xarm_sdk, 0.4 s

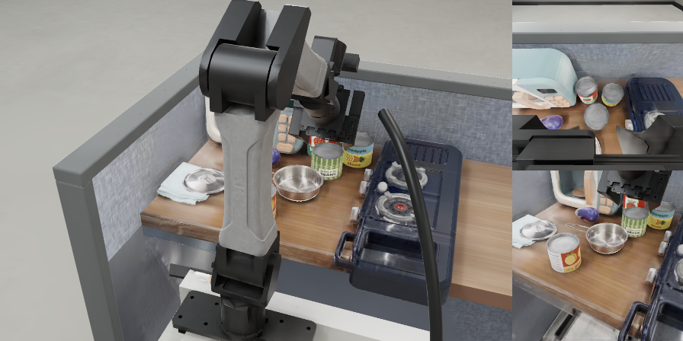R 412 -18 89, 76 -1 -65, -1 -100 0, 73. Camera -505 -198 629, 79 28 -55, 33 -94 0
arm.set_servo_cartesian([411.9, -17.9, 88.9, 179.7, -49.6, -0.6])
arm.set_gripper_position(835)

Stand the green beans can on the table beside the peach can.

arm.set_servo_cartesian([410.1, -17.5, 81.9, 179.7, -48.8, -0.5])
